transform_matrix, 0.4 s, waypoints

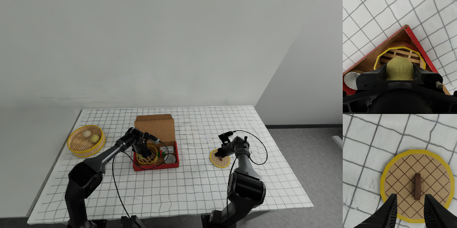R 339 -394 97, 31 7 -95, 34 -94 4, 27. L 345 72 96, 6 -5 -100, 54 84 -1, 47. Camera -94 -61 910, 68 -4 -73, -4 -100 2
right matrix: 0.888 0.337 0.314 0.339 0.332 -0.941 0.070 -0.394 0.319 0.042 -0.947 0.097; gripper: 0.027
left matrix: -0.837 0.544 0.062 0.345 0.542 0.839 -0.046 0.072 -0.077 -0.005 -0.997 0.096; gripper: 0.047

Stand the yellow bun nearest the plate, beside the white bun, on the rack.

right matrix: 0.907 0.334 0.258 0.342 0.319 -0.943 0.097 -0.415 0.276 -0.006 -0.961 0.055; gripper: 0.029
left matrix: -0.836 0.547 0.052 0.343 0.546 0.837 -0.037 0.072 -0.064 -0.003 -0.998 0.095; gripper: 0.040
